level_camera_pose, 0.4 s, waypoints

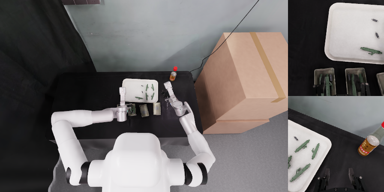R 191 1084 589, -19 54 82, 91 -21 35, 43. L -128 1108 476, -4 81 58, 100 -1 7, 65. Camera 1184, 1 90 45, 100 -1 0
R548771397481554582591479535043 L468777369496581558600499507065

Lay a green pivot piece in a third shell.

R543771397484569570593487535022 L452774367496581558600500507070
